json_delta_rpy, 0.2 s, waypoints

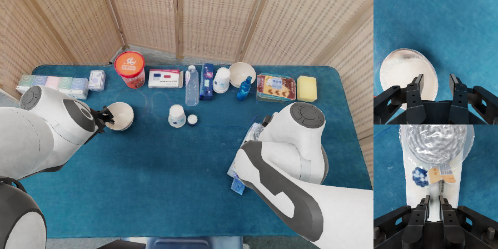R 430 -194 118, -8 2 -100, -34 -94 1, 14. L 499 358 63, 18 -19 -97, -70 66 -26, 42. Camera 243 21 854, 36 4 -93, 13 -99 1

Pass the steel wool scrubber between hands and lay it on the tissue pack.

{"right": {"position": {"x": 3.8, "y": 2.4, "z": -5.9}, "rotation": {"roll": 0.4, "pitch": 0.6, "yaw": 0.0}, "grip": 0.50}, "left": {"position": {"x": 9.7, "y": 4.2, "z": -13.0}, "rotation": {"roll": 1.3, "pitch": 0.1, "yaw": -0.1}, "grip": 0.03}}
